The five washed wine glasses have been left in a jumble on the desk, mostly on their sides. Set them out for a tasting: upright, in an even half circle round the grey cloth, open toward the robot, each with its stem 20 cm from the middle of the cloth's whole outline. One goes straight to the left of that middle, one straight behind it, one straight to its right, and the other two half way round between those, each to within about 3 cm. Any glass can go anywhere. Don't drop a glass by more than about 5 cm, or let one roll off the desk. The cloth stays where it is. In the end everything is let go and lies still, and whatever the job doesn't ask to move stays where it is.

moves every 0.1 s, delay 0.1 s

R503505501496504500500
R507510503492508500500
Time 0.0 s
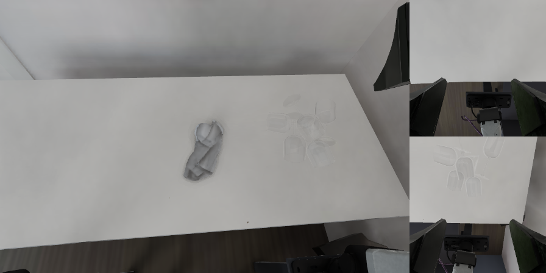C561 R583568314497588548600499509087 L406570302498589546600499506087

R510517510488511501500
R511519515487513501500
R512522518487514501500
R514525518487515501500
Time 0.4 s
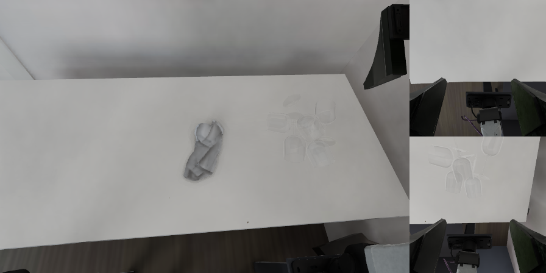C561 R585575320498592539600501502087 L406570302498589546600499506087

R513522514489514501500
R512523515490513500500
R512524517491512500500
R512526522492511500500
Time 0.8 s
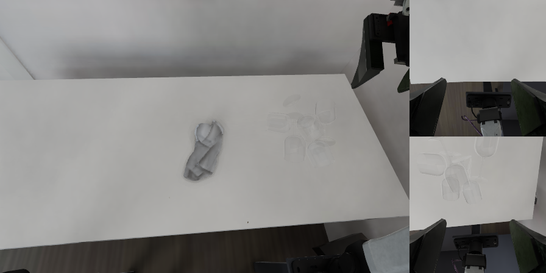C561 R588585327500596527600502491087 L406570302498589546600499506087

R511521518494509499500
R511522519495509499500
R512522521497509498500
R513527526496509498500
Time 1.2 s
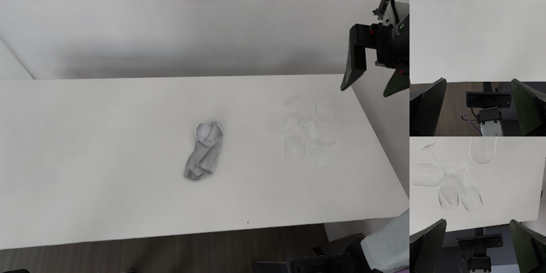C561 R590594332501598518599502484087 L406570302498589546600499506087

R512524522497508498500
R511525518495506499500
R509522512495505499500
R509521510494505499500
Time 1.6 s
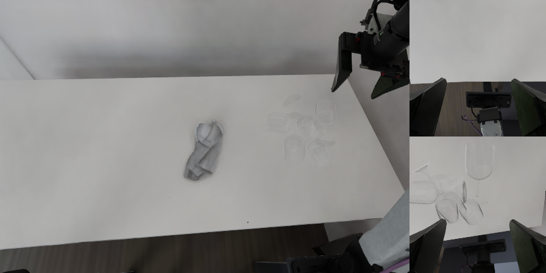C561 R592604338502599513598501479087 L406570302498589546600499506087

R508519507494504499500
R508515506495504499500
R507511505496504499500
R507508504497504499500
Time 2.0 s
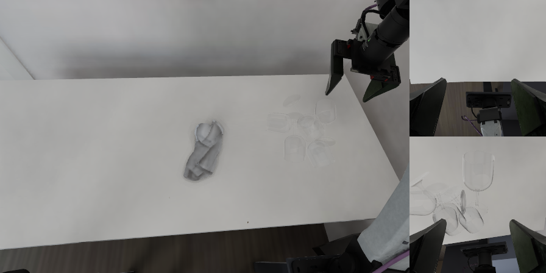C561 R593610341502600508597500477087 L406570302498589546600499506087

R507508503497504499500
R507507502497503499500
R507506502497503499500
R505506503497503499500
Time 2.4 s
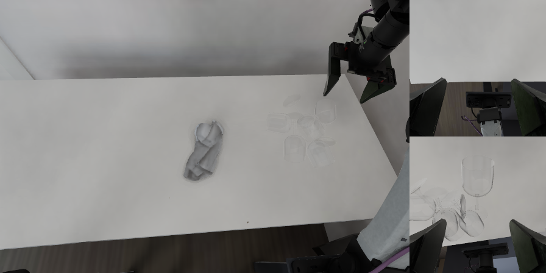C561 R593613343502600506597500476087 L406570302498589546600499506087

R504507502497502499500
R503505500497502499500
R503503499498502499500
R503501499
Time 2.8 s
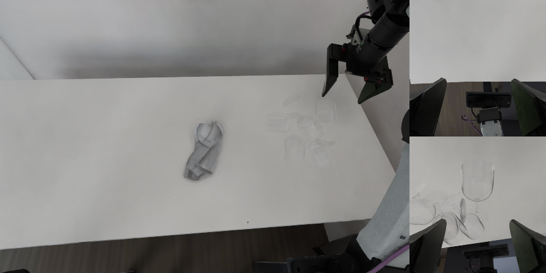C561 R593615344501600505597500476087 L406570302498589546600499506087

R503501498
R503501498
R503501497497502499500
R503501497497502499500
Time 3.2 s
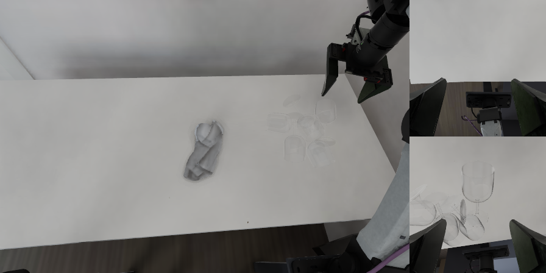C561 R593615344502600506597500475087 L406570302498589546600499506087

R503500496497502499500
R503500496497502499500
R503500497497502499500
R503500497497501499500
R503500496497501499500
R503500496497501499500
R503500496497501499500
R504501502502502498500
R506502507507502497500
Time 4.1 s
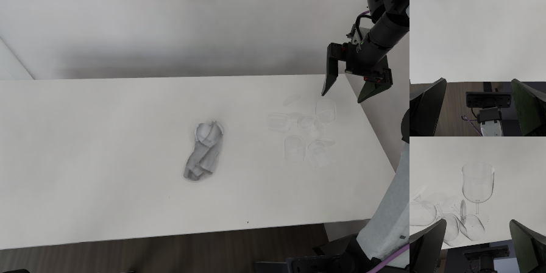C561 R593615344502600506597500475087 L406570302498589546600499506087

R506511510510503496500
R506512511512503496500
R506514511512503496500
R506518511511503496500
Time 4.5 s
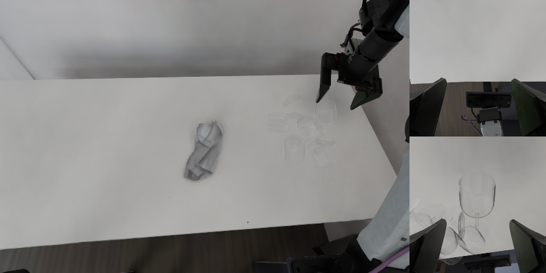C561 R594624345503600508597500475087 L406570302498589546600499506087

R505511509509502497500
R505515504504502498500
R504518500500502498500
R503520496498501499500
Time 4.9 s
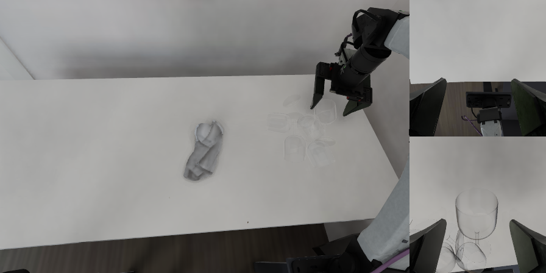C561 R594632346504599512597500474087 L406570302498589546600499506087

R502521488494501499500
R501522483492501500500
R501519485492501500500
R502518487493501500500
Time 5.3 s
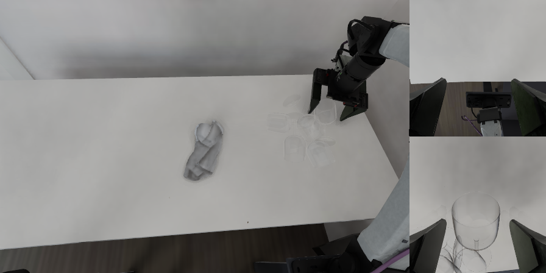C561 R594637344503599510597499474087 L406570302498589546600499506087

R502513491495501499500
R502510492495501499500
R501503497498501500484
R500498501500500500484
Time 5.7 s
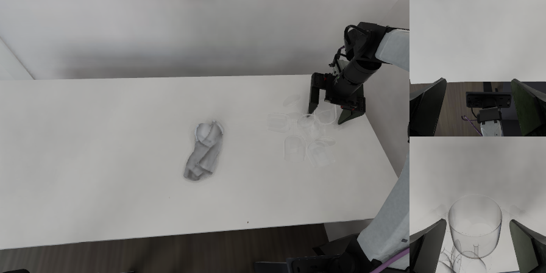C561 R594639343503600509597499474084 L406570302498589546600499506087

R500498500500500500460
R500498500499500500460
R500499499499500500460
R499498499499500500460
